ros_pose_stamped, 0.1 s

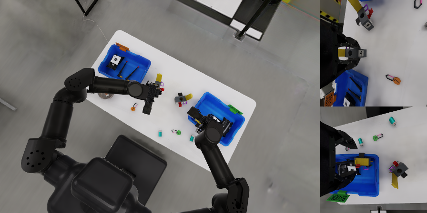R 488 -268 130, 12 -1 -99, 99 -10 12, 84. L 523 100 104, 31 9 -95, -26 96 0, 40. Camera 292 -82 1152, 15 9 -98, 52 -85 0
right_pose: {position: {x: 0.4880, y: -0.2678, z: 0.1299}, orientation: {x: 0.742, y: 0.668, z: 0.041, w: 0.047}}
right_gripper: {position: 0.0838}
left_pose: {position: {x: 0.5232, y: 0.1001, z: 0.1037}, orientation: {x: -0.131, y: 0.978, z: 0.024, w: 0.162}}
left_gripper: {position: 0.0400}

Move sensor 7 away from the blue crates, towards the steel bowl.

right_pose: {position: {x: 0.4880, y: -0.2678, z: 0.1300}, orientation: {x: 0.742, y: 0.668, z: 0.041, w: 0.047}}
right_gripper: {position: 0.0846}
left_pose: {position: {x: 0.5203, y: 0.1033, z: 0.1108}, orientation: {x: -0.050, y: 0.984, z: 0.008, w: 0.172}}
left_gripper: {position: 0.0000}
